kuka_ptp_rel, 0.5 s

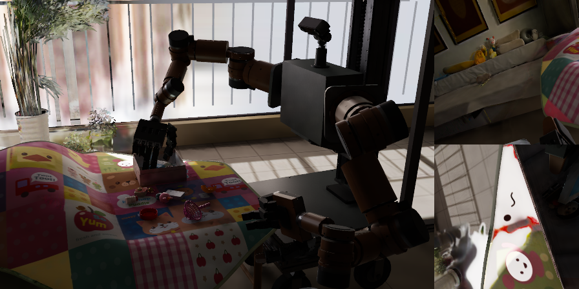R joints -2 36 -17 -90 -42 -2 121, 516 -309 45, -18 -27 -95, -88 -39 28, 121, tips -93 -56 162, -158 -183 137, -133 -206 136, -37 -90 43, -19 -109 34. L joints -68 -59 -157 89 -123 -121 -22, 429 512 100, 91 2 -40, 16 -94 31, 151, tips -95 46 167, -184 208 114, -159 232 111, -37 91 42, -19 109 34. Camera 942 1615 843, -32 -88 -34, -94 34 0

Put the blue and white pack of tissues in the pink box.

R: PTP_REL {A1 9.09, A2 0.90, A3 -6.73, A4 -0.60, A5 2.16, A6 -0.68, A7 3.23}
R: GRIP(120.1)
